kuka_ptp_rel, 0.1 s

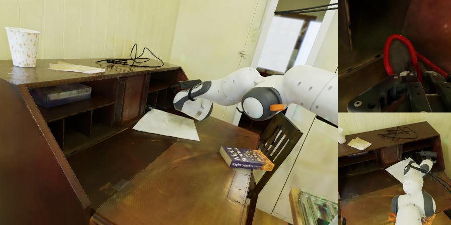R joints -25 78 -20 -53 51 189 146, 701 -614 35, 55 -66 -51, -68 -71 19, 10. Camera 349 596 410, 31 -89 -34, -90 -39 19

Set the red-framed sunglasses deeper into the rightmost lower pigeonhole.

PTP_REL {A1 0.49, A2 1.29, A3 -1.94, A4 0.98, A5 -0.02, A6 -0.54, A7 2.32}
GRIP(0.0)
